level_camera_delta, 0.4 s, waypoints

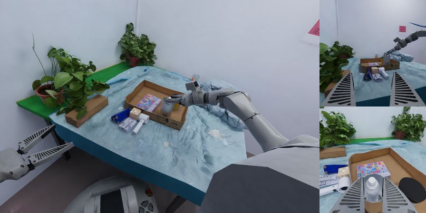R 161 454 674, -61 56 56, 65 -5 76, 53. L -288 463 312, 56 0 83, 83 0 -56, 110. Base. Head -24 41. Camera 632, 13 61 78, 98 -20 0

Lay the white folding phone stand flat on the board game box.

R502492502501500500505 L500500500500500500500 B500500500 E500500
